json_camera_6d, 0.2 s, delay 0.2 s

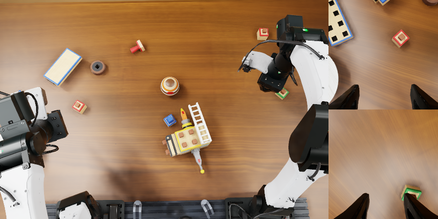R 316 -78 861, 1 32 95, 50 -82 28, 37. L -299 35 735, -14 -18 97, 96 -28 8, 51. Camera 903, 0 -31 -95
{"right": {"position": [0.316, -0.078, 0.861], "rotation": [-0.868, -0.468, 0.168, 0.497, -0.823, 0.275], "gripper": 0.037}, "left": {"position": [-0.299, 0.035, 0.735], "rotation": [-0.259, -0.942, -0.213, 0.956, -0.281, 0.083], "gripper": 0.051}}

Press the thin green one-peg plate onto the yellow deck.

{"right": {"position": [0.365, -0.089, 0.863], "rotation": [-0.790, -0.583, 0.192, 0.613, -0.754, 0.235], "gripper": 0.036}, "left": {"position": [-0.299, 0.035, 0.735], "rotation": [-0.259, -0.942, -0.212, 0.956, -0.281, 0.082], "gripper": 0.052}}
